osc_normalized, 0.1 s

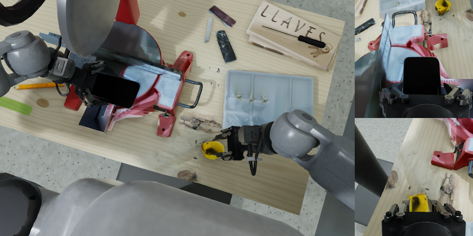R 249 -89 87, -14 43 -89, 95 32 0, 40. L 322 257 114, 13 -50 -86, -99 -1 -14, 88. Camera 122 -10 1020, 19 6 -98, 29 -96 0

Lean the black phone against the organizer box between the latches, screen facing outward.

[0.000, 0.000, 0.000, 0.000, 0.000, 0.000, 0.13, 0.000, -0.002, -0.013, 0.000, 0.000, 0.000, -1.00]
